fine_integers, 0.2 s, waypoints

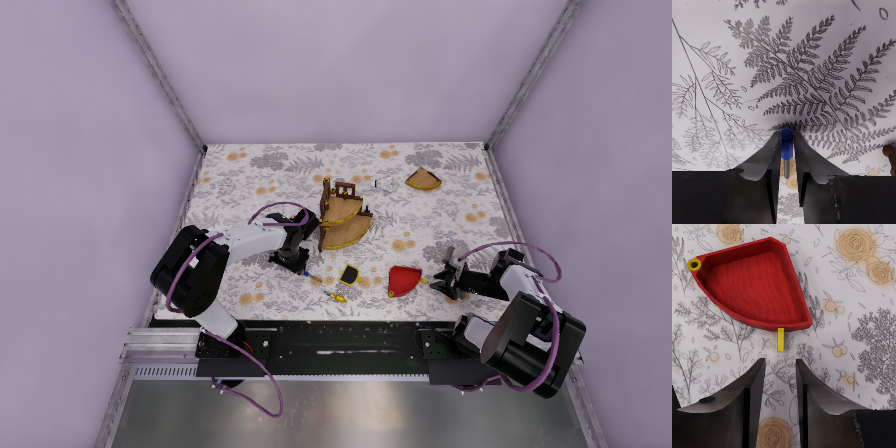R 168 -259 49, 40 76 -51, 89 -46 0, 25. L 214 140 14, 7 13 -99, 90 -43 1, 10. Camera -121 10 858, 51 2 -86, 1 -100 -2
16829,-25937,4919,-20165,-12218,-11515,2528,21429,13963,1440,-25902,-16375,-1998,997

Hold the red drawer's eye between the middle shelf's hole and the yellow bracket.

16818,-25932,4914,-20150,-12196,-11536,2564,21306,14029,2042,-25869,-16282,-1951,0
